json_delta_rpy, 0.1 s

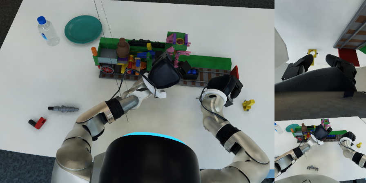R 346 -278 56, 10 -71 -69, 99 15 -1, 30, tips -16 60 133, -16 98 130, -51 38 63. L 381 -66 153, 84 -32 -44, 1 -80 60, 12, tips 3 70 124, 4 89 130, 43 37 57. Camera -4 10 699, 44 6 -90, 14 -99 0

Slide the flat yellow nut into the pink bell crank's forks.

{"right": {"grip": 0.38}, "left": {"position": {"x": -0.4, "y": 0.2, "z": -0.4}, "grip": 0.00}}
